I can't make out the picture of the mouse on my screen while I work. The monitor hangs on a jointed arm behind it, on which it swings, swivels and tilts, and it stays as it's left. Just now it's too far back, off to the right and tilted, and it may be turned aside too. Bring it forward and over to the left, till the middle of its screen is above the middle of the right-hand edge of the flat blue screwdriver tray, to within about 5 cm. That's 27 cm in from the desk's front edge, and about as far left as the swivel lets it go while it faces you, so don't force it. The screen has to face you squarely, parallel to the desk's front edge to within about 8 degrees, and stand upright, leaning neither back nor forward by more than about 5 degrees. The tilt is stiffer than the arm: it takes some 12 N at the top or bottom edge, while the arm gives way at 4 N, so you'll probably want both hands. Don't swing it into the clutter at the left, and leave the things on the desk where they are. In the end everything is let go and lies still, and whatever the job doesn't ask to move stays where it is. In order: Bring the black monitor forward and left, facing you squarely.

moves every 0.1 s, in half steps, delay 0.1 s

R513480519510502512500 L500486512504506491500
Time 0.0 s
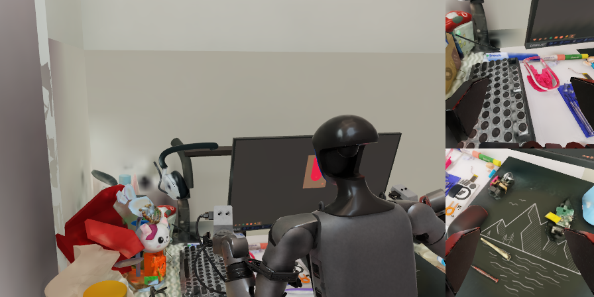C511 R620607516451560563581504559082e641601456 L501609505502527596600497498082e514621434

R528460535522506524500 L500470524507512481500
R538446549531508534500 L499464530509516473500
R542442550533508534500 L497466528509518471500
R542442550533508534500 L499468528509518471500
R540442550531508534500 L499466528509518471500
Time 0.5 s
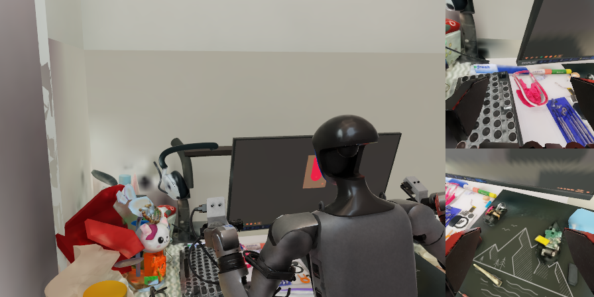C511 R626599525445538574582511556082e640603459 L501603511515519597598483489082e511619441

R538444549531508534500 L503466531509518471500
R538444549531508534500 L503466531509518471500
R534444549531508534500 L505464531511520472500
R532444550531508534500 L504464533511520472500
R529444552533508534500 L506464536511520472500
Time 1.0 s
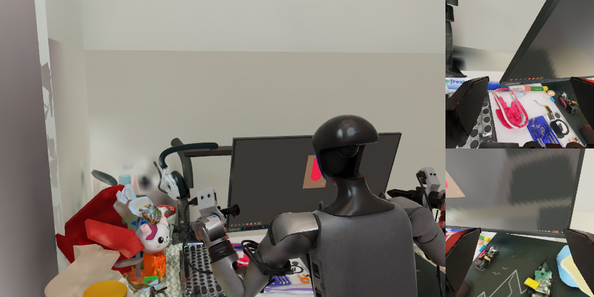C511 R635586537445504583582520553082e636603468 L501595518530507595589464474082e509614450

R527444554533508534500 L510464536511520472500
R523442555531506532500 L516468537511520472500
R519444554529506532500 L516468535513518474500
R512462535521504520500 L514478525509514483500
R503466531520504516500 L517482521509512485500
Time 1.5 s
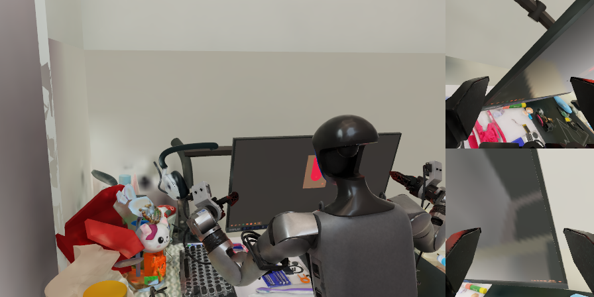C511 R640575549454472584579530554082e632599479 L502589526541493591576448461082e508610458

R496464532520504516500 L519480522509514485500
R490460535521504518500 L518476524511512486500
R492474525514502513500 L515482517508510489500
R488478520509500504500 L515482517507506495500
R487478518 L517482517506506499500
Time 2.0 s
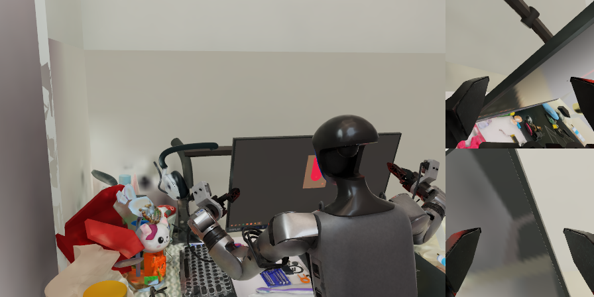C511 R641571556462457582577534554082e628596485 L505588531546484588568442455082e509608461

R485476516 L517482519506504501500
R485478516 L513486517
R485480514 L513486517
R485480514 L511486516
R485480514 L513486517
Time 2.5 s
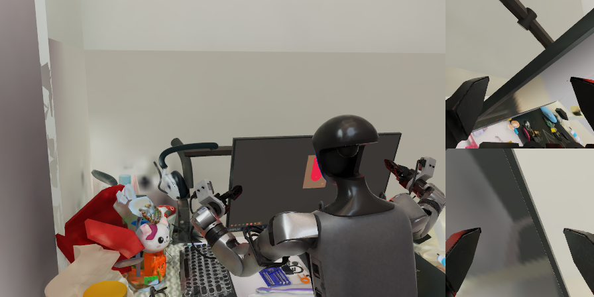C511 R639569559462456581577534554082e628594487 L507587534547483587567442453082e510607463

R488480510 L510488512
R491482505 L509488508
R492484501 L505488505
R492484501 L506486503
R492482501 L506486503
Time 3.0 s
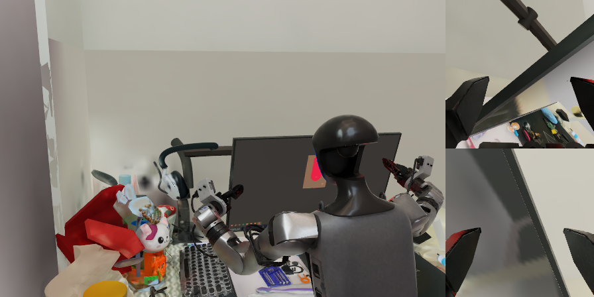C511 R639568560462456582577534554082e627592488 L507587535546483587567442453082e511607464

R492482501 L506486501
R494488499 L504490501
R496492499 L502494500
R498494498 L502496500
R498496500
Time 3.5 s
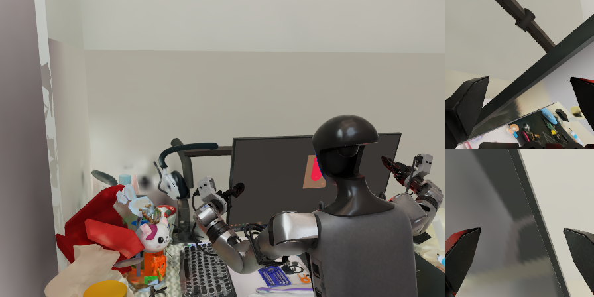C511 R638567560461456581577532555082e627592488 L508586536547482586567443452082e511606465

hold
hold
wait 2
R491498505 L509498506
R482494509 L518498513
R476494512 L522498514
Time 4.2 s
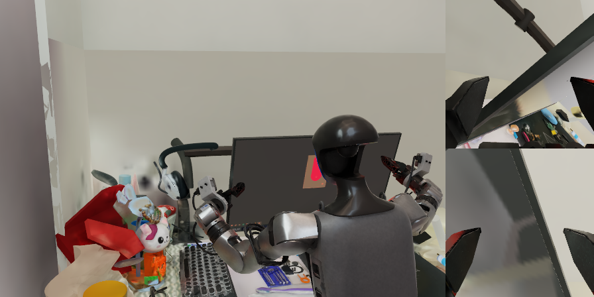C511 R637565561461455581577532555082e627592488 L509585537547482586567443452082e511606465

R473498514 L520500514
R471502513498496500500 L517498509500502500500
R465504514498492500500 L519498505500504498500
R456506510496480497500 L521506496497508495500
R444510508493470495500 L524514488495512493500
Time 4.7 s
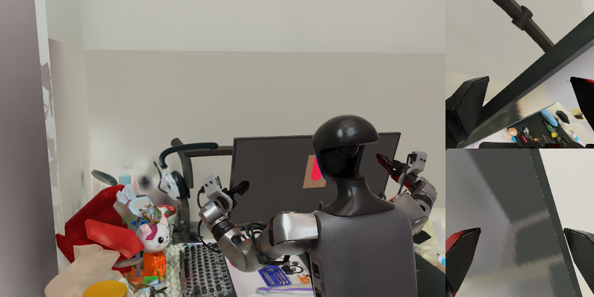C511 R635565563462456581578532554082e626592489 L512585539547483587568444452082e513607466

R442508496491464492500 L521512473497510493500
R442506484491462492500 L517508462497508493500
R438504469493458493500 L511504447499506494500
R433502456495454495500 L511502437499508494500
R428500447495450495500 L509500426499508494500
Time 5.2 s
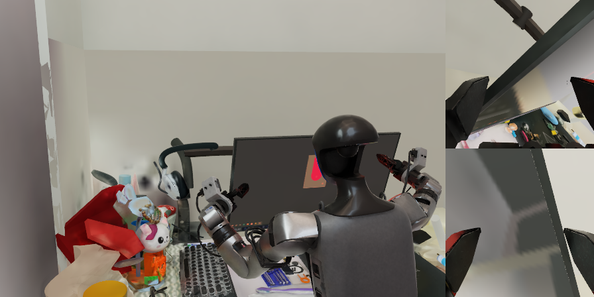C511 R634565561453466581576530557082e629588488 L510585531544483588569444455082e514610463

R423496442494448497500 L510498421501508494500
R416496436494444499500 L502498419501504496500
R408492433496442499500 L483496424502496498500
R400492432498438502500 L481498425500496498500
R397490429497436504500 L479500425500496498500
